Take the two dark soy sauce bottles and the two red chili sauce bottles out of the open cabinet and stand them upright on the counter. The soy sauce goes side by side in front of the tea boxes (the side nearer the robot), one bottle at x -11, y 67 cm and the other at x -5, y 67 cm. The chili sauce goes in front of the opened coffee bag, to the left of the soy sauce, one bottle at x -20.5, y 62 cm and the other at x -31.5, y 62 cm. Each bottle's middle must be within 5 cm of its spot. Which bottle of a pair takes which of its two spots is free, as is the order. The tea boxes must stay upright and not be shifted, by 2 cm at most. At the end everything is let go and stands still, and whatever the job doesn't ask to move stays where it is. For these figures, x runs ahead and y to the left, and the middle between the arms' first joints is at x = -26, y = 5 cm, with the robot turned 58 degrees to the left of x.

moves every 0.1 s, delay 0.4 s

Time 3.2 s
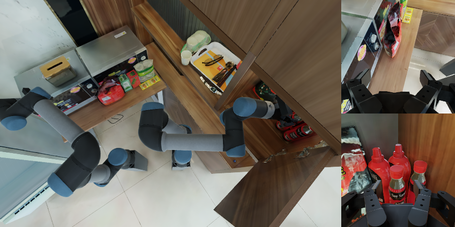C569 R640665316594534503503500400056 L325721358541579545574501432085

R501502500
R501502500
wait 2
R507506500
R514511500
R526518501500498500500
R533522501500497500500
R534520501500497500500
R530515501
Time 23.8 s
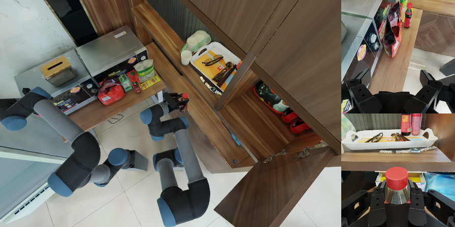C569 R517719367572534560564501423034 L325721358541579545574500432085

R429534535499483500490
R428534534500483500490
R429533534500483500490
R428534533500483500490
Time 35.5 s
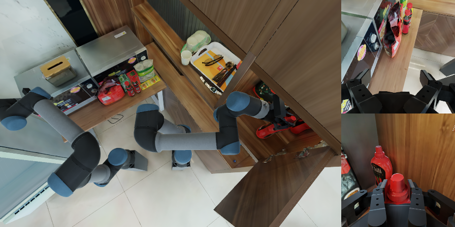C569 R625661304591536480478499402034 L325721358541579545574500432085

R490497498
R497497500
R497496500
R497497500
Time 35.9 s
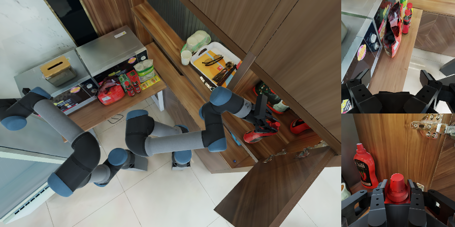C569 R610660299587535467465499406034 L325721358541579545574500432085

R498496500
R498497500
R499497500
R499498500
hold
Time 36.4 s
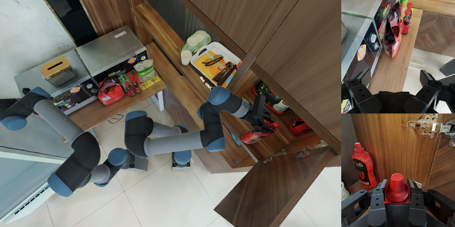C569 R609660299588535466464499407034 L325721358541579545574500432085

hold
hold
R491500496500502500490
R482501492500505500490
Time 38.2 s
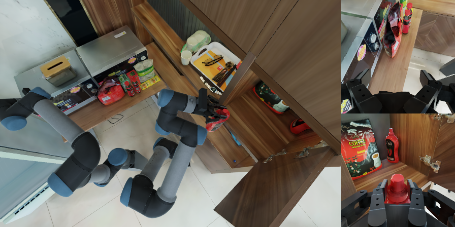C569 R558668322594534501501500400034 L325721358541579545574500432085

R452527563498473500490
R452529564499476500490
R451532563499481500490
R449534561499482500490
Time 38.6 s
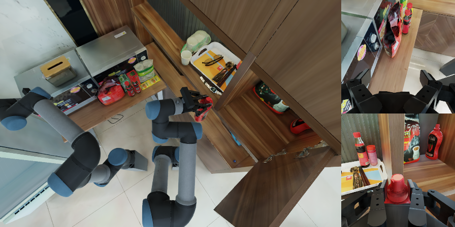C569 R544674339587534535537501407034 L325721358541579545574500432085

R445536555499483500490
R441538550499483499490
R436540540499483499490
R434541535498483499490
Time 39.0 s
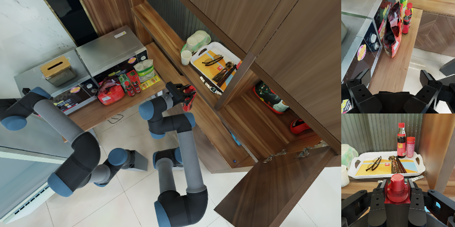C569 R526683361573534559562501422034 L325721358541579545574500432085

R432542527498482500490
R430543525499482500490
R429544521499483499490
R430545520499483499490
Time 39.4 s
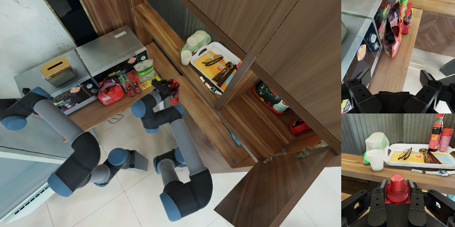C569 R501697378557534575579501439034 L325721358541579545574500432085

R431546518499484499490
R431547517499483500490
R431548516499484499490
R431548515499483499490
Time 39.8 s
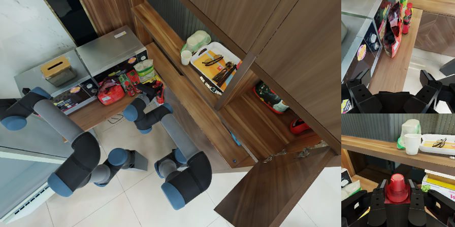C569 R475712386540534585590500457034 L325721358541579545574500432085

R432549514500483499490
R432549514500483500490
R433550515500483499490
R434550517499483499490
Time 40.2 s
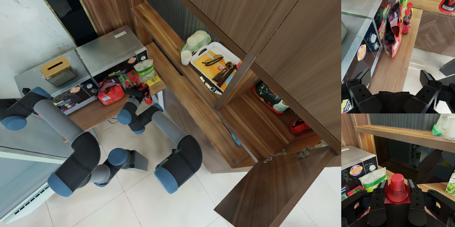C569 R450728391522534591597500477034 L325721358541579545574500432085

R435551519499483499490
R436551521499483500490
R441550525500483500490
R445548528500484500490
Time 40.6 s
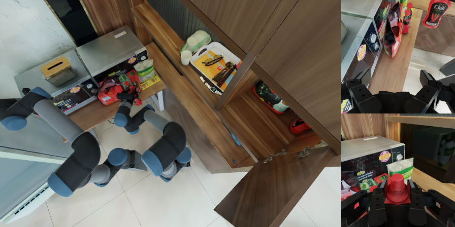C569 R429743395504534594600500495034 L325721358541579545574500432085

R465542525500490499490
R480538521500495499490
R496526511
R498519506
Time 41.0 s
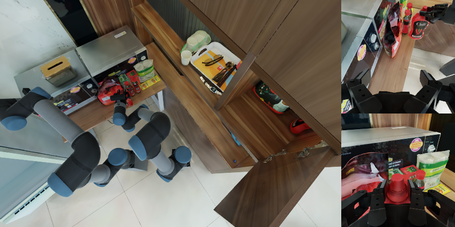C569 R406760403484534593599500517034 L325721358541579545574500432085

R501508501
R501506501
R500502500
R500502500
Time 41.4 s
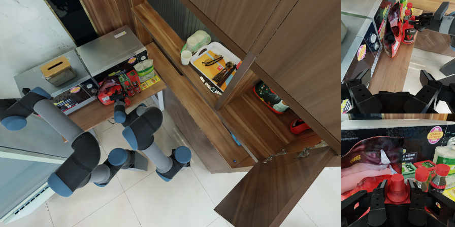C569 R398772409478534591597500523034 L325721358541579545574500432085

R500502500
R501502500
R501502500
hold
R500501499500500500522
R500501499500500500522
R500501499500500500522
R500501500499500500516
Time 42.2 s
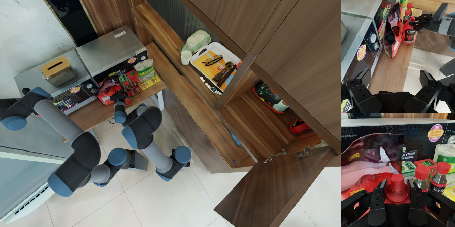C569 R399774409478534591597500523034 L325721358541579545574500432085

hold
hold
hold
hold
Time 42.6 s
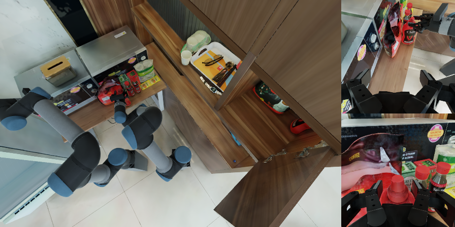C569 R399774409478534592597500523054 L325721358541579545574500432085

hold
R502497491
R504493482
R511487469500502500500
R517483464
R539478468499509500500
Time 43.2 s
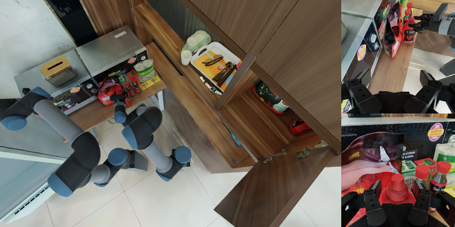C569 R399774409478535591597500523056 L325721358541579545574500432085

R556475477497514500500
R572472482496519500500
R577471482497520500500
R580471481497520500500
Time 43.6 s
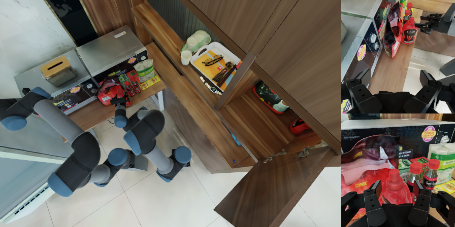C569 R406769397481535592598500520056 L325721358541579545574500432085

R580471482497521500500
R580471481498520501500
R580471480498521501500
R580472478499521501500
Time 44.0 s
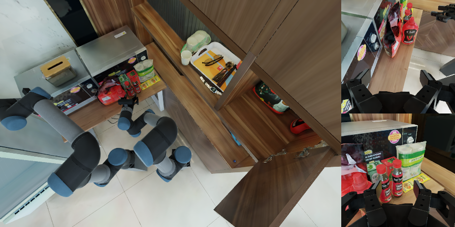C569 R433759392504539592600500495056 L325721358541579545574500432085

R579472478499521501500
R579473476499521500500
R579472475499522500500
R578472472499522500500
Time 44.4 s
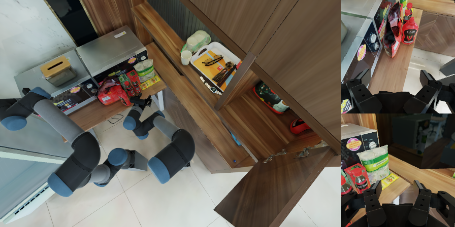C569 R462749386527542586595500470056 L325721358541579545574500432085

R577472471500523501500
R575473467500523501500
R574472464500524501500
R571471459500523500500
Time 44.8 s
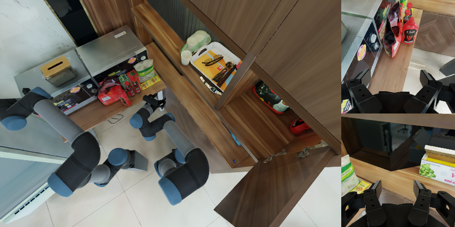C569 R490739378549543576584499446056 L325721358541579545574500432085

R569469456500524500500
R564469451500525500500
R562468448501526500500
R557468444501527499500
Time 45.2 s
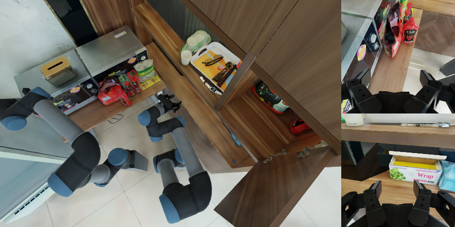C569 R514730367566544560567500426056 L325721358541579545574500432085

R555467442501528499500
R550466439500530499500
R548466438501531499500
R543466437500533498500
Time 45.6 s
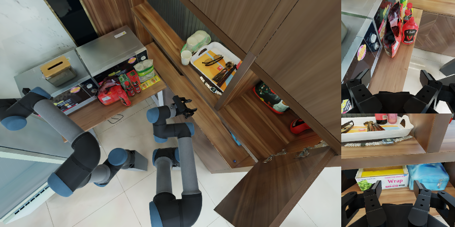C569 R541719348583544534538500407056 L325721358541579545574500432085

R541465437500533497500
R539464437500533497500
R540463437500532498500
R544462441500528498500
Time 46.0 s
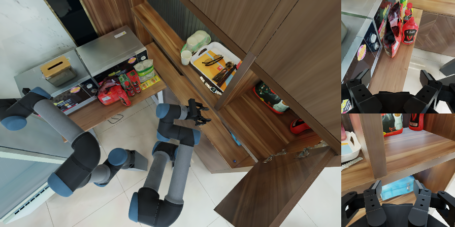C569 R559707327590543500500500400056 L325721358541579545574500432085

R548461445499524499500
R559462457499514499500
R566463467500506500500
R576467483500495500500
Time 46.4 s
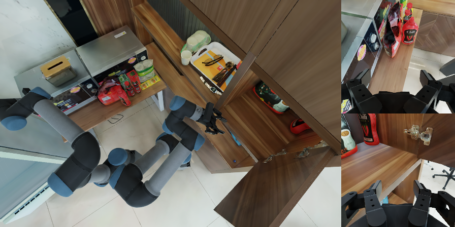C569 R575694305584540464460500408056 L325721358541579545574500432085

R579469493500489500500
R582472506500484500500
R581473511500483500500
R580475520500484499500
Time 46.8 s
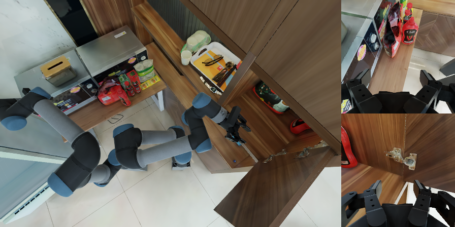C569 R598681292580539455451500413056 L325721358541579545574500432085

R579475524499486499500
R577476532499489498500
R575477536499490498500
R567481538499494497500
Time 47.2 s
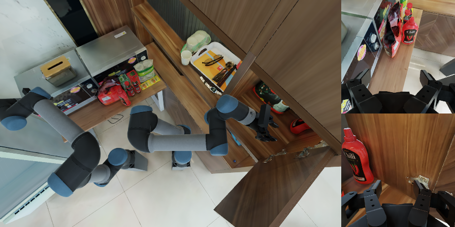C569 R626671297588539472469500405056 L325721358541579545574500432085

R559483536499497497500
R542488528
R530491521
R514495510
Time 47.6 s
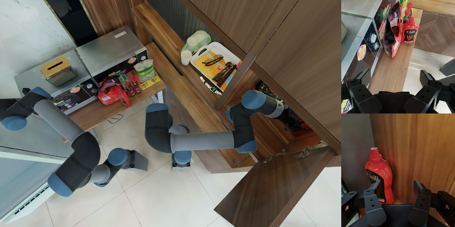C569 R653663310592536483481500402056 L325721358541579545574500432085

R506498505
hold
hold
hold
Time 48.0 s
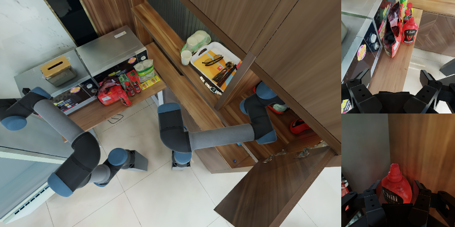C569 R665660319592534483482500402056 L325721358541579545574500432085

hold
R508502500500503500500
R515505499500506500500
R527510497500510500500
R534513495500512500500
R534512493500509500500
R528510492500504500500
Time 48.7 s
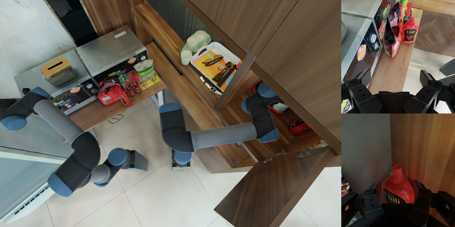C569 R667660319592535480479500402056 L325721358541579545574500432085

R520507493
R516506495
R509503497500500499460
R505502498500500499460
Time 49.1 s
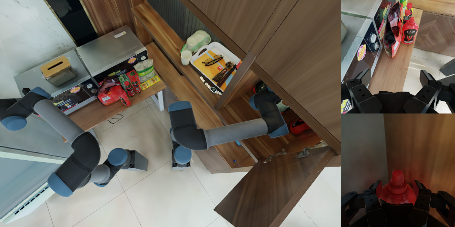C569 R677664317589535470468500405056 L325721358541579545574500432085

R503501499500500500460
R503502499500500501461
R502502499500500501466
R502502499500500500466
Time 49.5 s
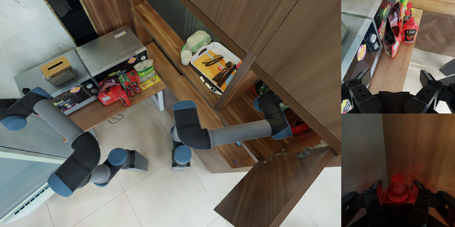C569 R682666316589534470468500405039 L325721358541579545574500432085

R502502499500500500466
R502502499
R501502499
R501502500
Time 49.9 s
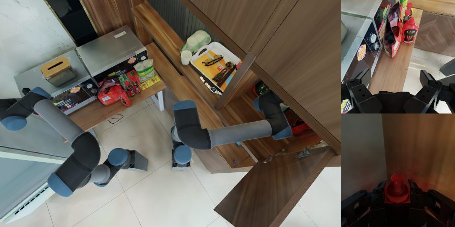C569 R682665315589534470468500405034 L325721358541579545574500432085

R501502500
R501502500
R501502500
R501502500
R501502500
R501502500
R501502500
R497495499
R494487498
R484483495
R475482493500499499490
R466486490500498499490
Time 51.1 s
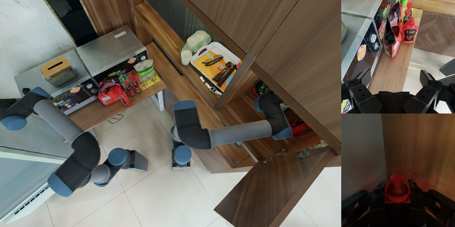C569 R682665315589534470468500405034 L325721358541579545574500432085

R464490489
R455493485500497499490
R448494482500496498490
R438494479500496498490
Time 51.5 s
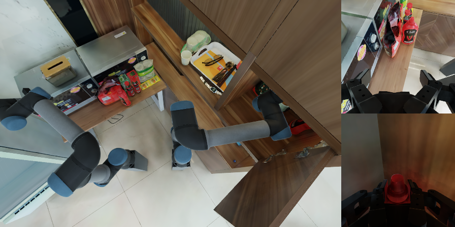C569 R676662313589535471469499405034 L325721358541579545574500432085

R435494479500497498490
R431493482
R431493485
R430492491500502499490
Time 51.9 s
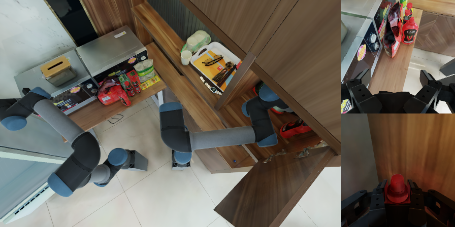C569 R659662306590535475474499404034 L325721358541579545574500432085

R429492495500505499490
R433493499500507499490
R436495500500507498490
R452495500500505498490
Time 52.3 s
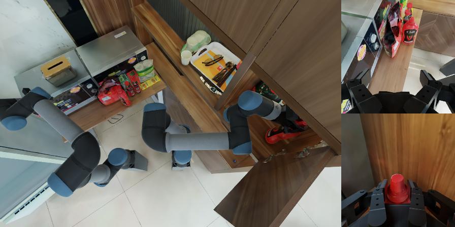C569 R636661300590535476474500403034 L325721358541579545574500432085

R464495500500504499490
R482495500
R490495501
R497495501
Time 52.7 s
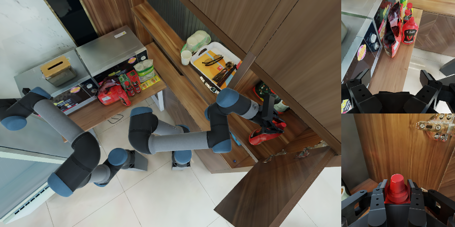C569 R616660299588535469467500406034 L325721358541579545574500432085

R497495500
R497495500
R497495500
R498496500
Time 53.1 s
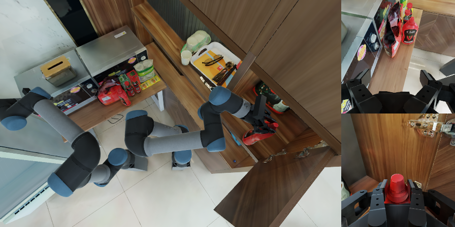C569 R610660299587536467465499406034 L325721358541579545574500432085

R499498500
hold
hold
hold
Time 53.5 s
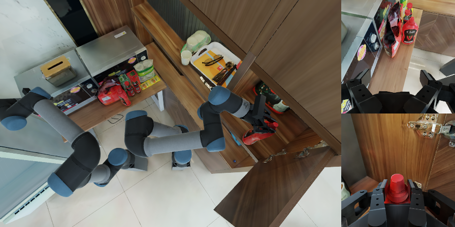C569 R609660299588535467465500406034 L325721358541579545574500432085

hold
R491499496500502499490
R482499492500505499490
R462501489500510500490
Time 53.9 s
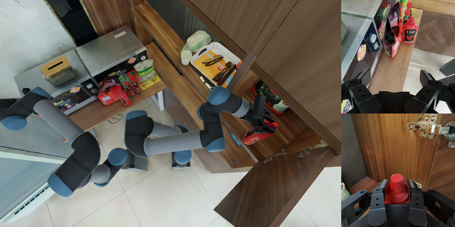C569 R609659299588535467465500406034 L325721358541579545574500432085

R449504490500513501490
R435508502500510501490
R431512514500505500490
R435517532500492500490
R441521541499482500490
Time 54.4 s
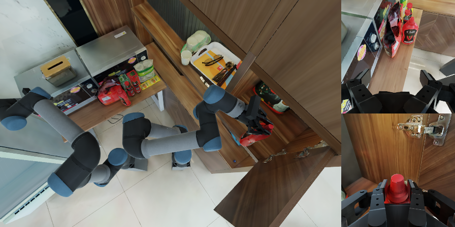C569 R601659296585534460457500410034 L325721358541579545574500432085

R451524549499472500490
R457525551499468500490
R462526554500466500490
R463527556499466501490
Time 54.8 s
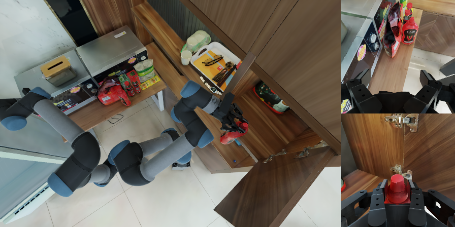C569 R574664303586534463460501408034 L325721358541579545574500432085

R463527559499467500490
R462527561499468500490
R459529564499471500490
R457531565499473500490
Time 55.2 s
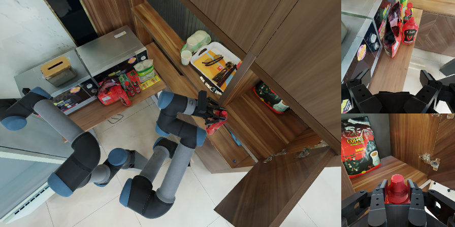C569 R560671319594534496495501400034 L325721358541579545574500432085

R453534564499477500490
R451535561499479500490
R446537556499481500490
R444538551499482499490
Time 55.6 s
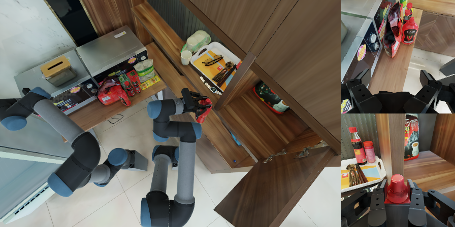C569 R543682343587534535537501407034 L325721358541579545574500432085

R439540543499483499490
R437541537498483499490
R432541528499483499490
R430541522499482499490
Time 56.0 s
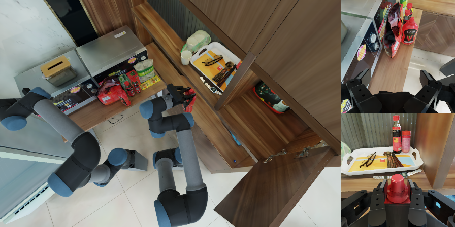C569 R524694363575534556559501420034 L325721358541579545574500432085

R427541514499482500490
R427541510499481500490
R426541506499482499490
R426541504499482499490
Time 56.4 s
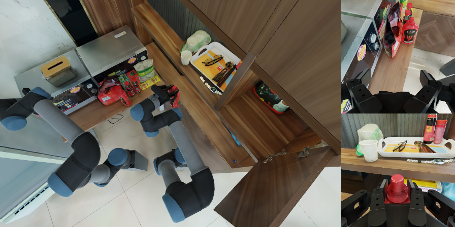C569 R500707374562534571575501434034 L325721358541579545574500432085

R426540502499482499490
R426540502499482499490
R425539502499483499490
R425539502499483499490
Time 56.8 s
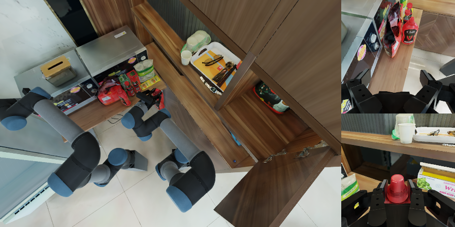C569 R476719376546534582587501451034 L325721358541579545574500432085

R424537502500483499490
R424536502500482499490
R423534504500482499490
R423533506499481499490
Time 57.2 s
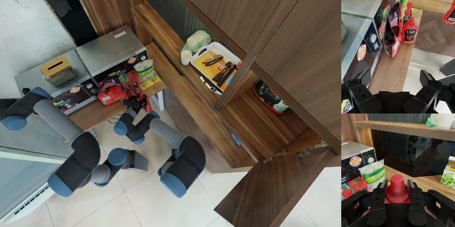C569 R450732376527534590596501471034 L325721358541579545574500432085

R423533511500481499490
R424533514500481500490
R426534521500482500490
R429535526499482499490
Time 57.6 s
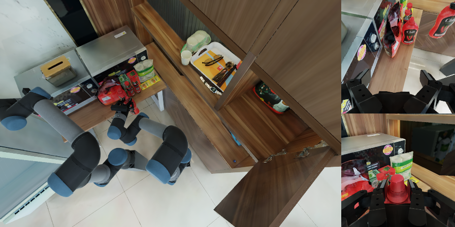C569 R419746376504534594600500496034 L325721358541579545574500432085

R437536534499483499490
R445536539500484499490
R466534533500491500490
R482533524500496499490
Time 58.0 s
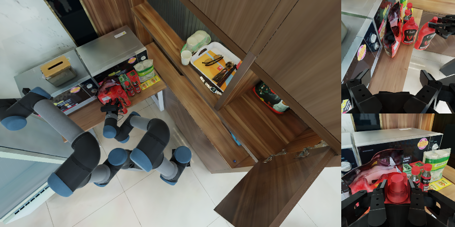C569 R391757382482534592598501519034 L325721358541579545574500432085

R496526511
R498519506
R500509501
R500505500
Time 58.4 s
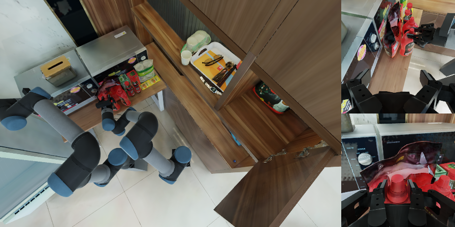C569 R376769393469534589594500533034 L325721358541579545574500432085

R500503500
R500503500
R500502500
hold
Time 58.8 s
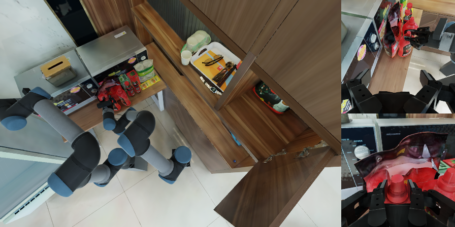C569 R376773395469534589594500533034 L325721358541579545574500432085

R500501500500500500522
R500501500500500500522
R500501500500500500522
R500501499500500500516
